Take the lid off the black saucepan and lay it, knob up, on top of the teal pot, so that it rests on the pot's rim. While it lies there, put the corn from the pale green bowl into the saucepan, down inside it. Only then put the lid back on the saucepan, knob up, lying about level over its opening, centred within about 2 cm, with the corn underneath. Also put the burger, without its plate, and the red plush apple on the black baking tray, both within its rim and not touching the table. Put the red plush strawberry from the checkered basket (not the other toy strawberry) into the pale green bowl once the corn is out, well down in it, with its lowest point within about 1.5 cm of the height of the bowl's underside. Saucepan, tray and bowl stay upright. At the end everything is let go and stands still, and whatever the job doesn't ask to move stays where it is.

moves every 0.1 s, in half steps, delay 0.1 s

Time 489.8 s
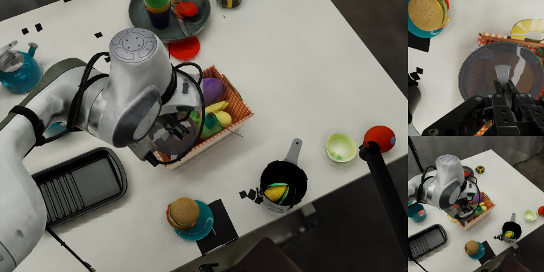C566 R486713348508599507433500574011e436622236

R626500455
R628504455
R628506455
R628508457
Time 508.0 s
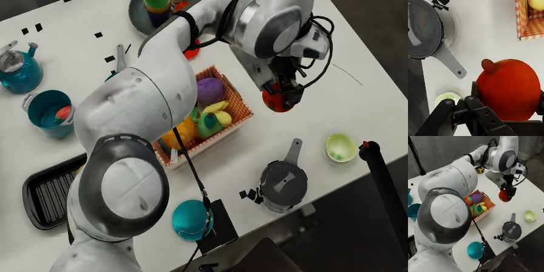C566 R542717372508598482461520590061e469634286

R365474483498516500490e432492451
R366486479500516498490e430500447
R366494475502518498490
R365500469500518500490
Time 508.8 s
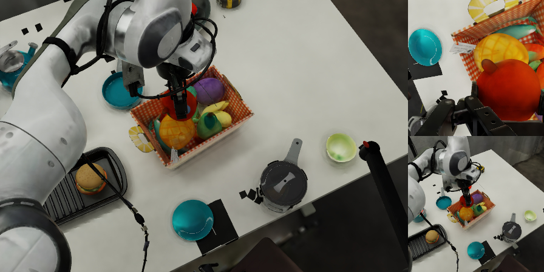C566 R483712362503598480484520597061e444631263

R370504452500518500490
R375512447500518500490
R376518445500518500490
R380530442502516500490
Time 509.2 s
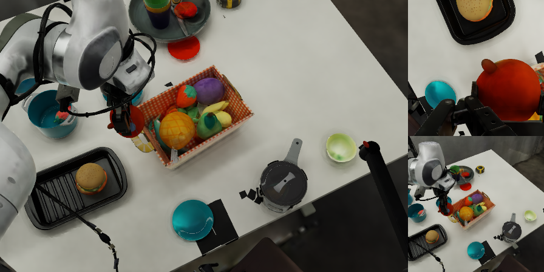C566 R455714352501598479496521598061e436631249

R382540440502512500490e467526431
R388548439502508500490e470528432
R389550436
R400546441
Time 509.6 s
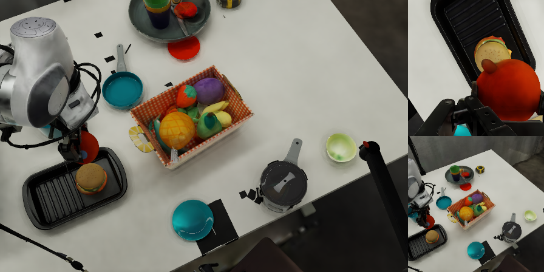C566 R429722339499598480503520598061e430635235

R411540447
R440530462
R459522477
R484508493
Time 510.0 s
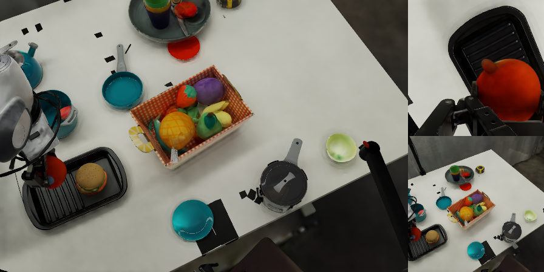C566 R412730328499598480503520598061e427638226

hold
R504500501
hold
hold
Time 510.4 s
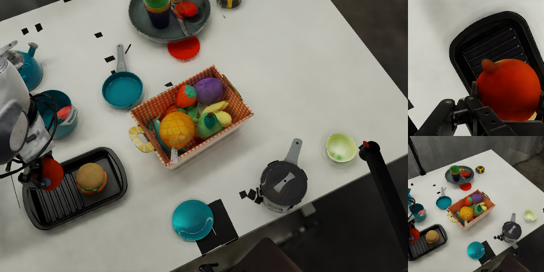C566 R411731328499598480504520598061e427639226

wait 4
R499522496
R501546492
R500572488
R500578488
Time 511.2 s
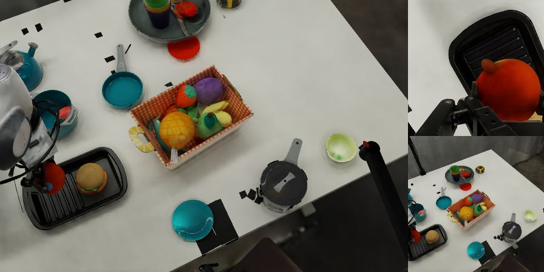C566 R411737326499598480504520598061e427640225

R496566489
R496554491
R497536494
R499528496
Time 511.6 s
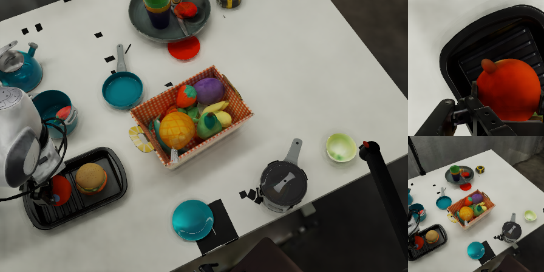C566 R411750324500598480504520598061e425646224

R500514498
R498506500
hold
hold
